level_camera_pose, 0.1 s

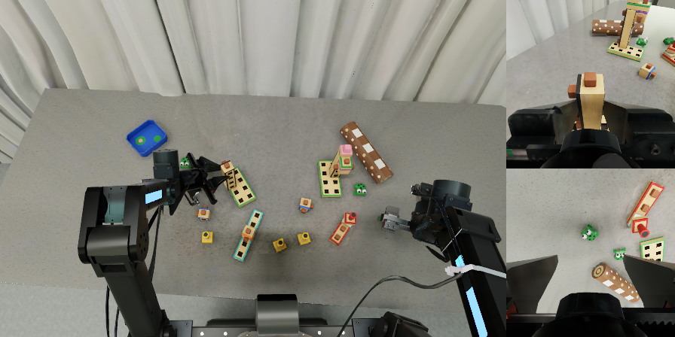R 363 747 192, 9 96 26, -95 1 32, 79. L -102 807 374, 75 52 41, 48 0 -88, 32. Camera 936, -2 90 43, 100 2 0
R591687298509596526405501532079 L475702343575552541548500412032

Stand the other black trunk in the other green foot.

R590686299508596528405499531079 L475701344576549542548500413000
